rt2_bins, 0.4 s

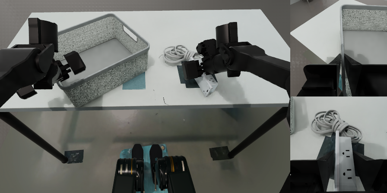R 524 -187 34, 61 18 -78, 27 -96 -1, 38. L 423 313 109, 55 36 -75, 57 -82 3, 4. Camera 44 26 524, 58 0 -81, -1 -100 0

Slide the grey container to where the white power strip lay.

0 129 125 142 128 128 128 195 128 128 128 128 128 128 255
